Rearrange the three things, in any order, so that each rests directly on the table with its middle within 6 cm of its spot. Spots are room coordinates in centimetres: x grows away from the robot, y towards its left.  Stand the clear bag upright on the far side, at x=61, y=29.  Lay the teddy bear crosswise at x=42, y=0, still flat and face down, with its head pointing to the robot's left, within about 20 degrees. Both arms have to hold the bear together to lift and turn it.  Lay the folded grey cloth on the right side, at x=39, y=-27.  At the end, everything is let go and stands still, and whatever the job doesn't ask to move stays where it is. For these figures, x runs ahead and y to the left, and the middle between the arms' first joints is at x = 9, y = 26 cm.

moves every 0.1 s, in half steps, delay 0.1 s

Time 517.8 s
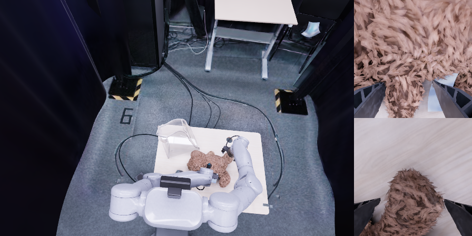C561 R606878375496600504582506443082e600779302 L566876343520593531596487474059e479794308

hold
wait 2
R502474499 L495476491496500501500
R504448499 L490452482492500501500
R501418497 L481426479489500499500
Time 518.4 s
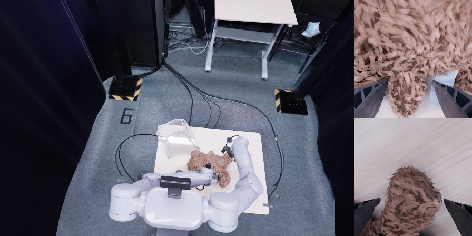C561 R606874374496600503582505442082e602778300 L565873341519594529596488474059e477795308

R494404489 L466412477487500500500
R473402473501498497495e557456455 L432424492493500498500
R451406457501496497495e556450453 L403444506497502499500
R431424436499494496489 L373470517503502501507
